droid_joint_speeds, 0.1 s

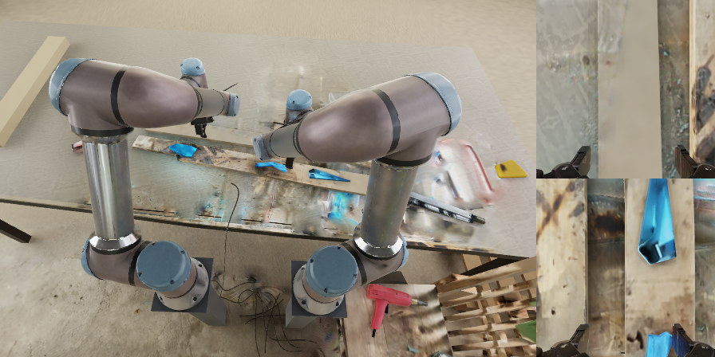R joints -65 -108 -124 -39 90 -53, 484 -132 43, 0 0 -100, -98 21 0, 88. L joints 80 -57 100 -133 -91 -90, 629 221 35, 0 0 -100, -99 17 0, 88. Camera -189 -41 976, 53 0 -85, 3 -100 2

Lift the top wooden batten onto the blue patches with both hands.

[-0.21, -0.13, 0.18, -0.05, 0.00, -0.25, 0.00, -0.01, 0.01, 0.00, 0.01, 0.00, -0.01, 0.00]
